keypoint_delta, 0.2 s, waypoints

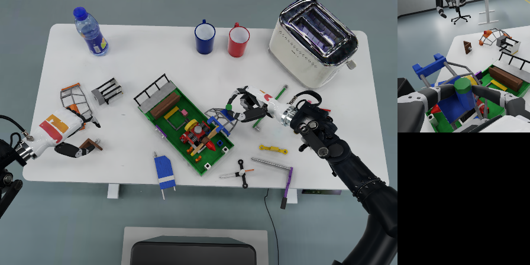R 83 805 316, -94 30 -15, -9 20 98, 18, tips -8 111 203, -9 154 206, -16 119 145, -37 123 145, -55 128 144. L -289 799 232, 55 84 -2, 39 -23 89, 54, tips -16 108 186, -13 188 188, 1 134 131, 21 141 129, 39 150 128. Camera 1023, 0 96 29, 100 0 0

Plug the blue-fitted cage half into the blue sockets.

R493505496498500516501493480i500500500m500500500 L500500500503498505498501496t500501500i500499500
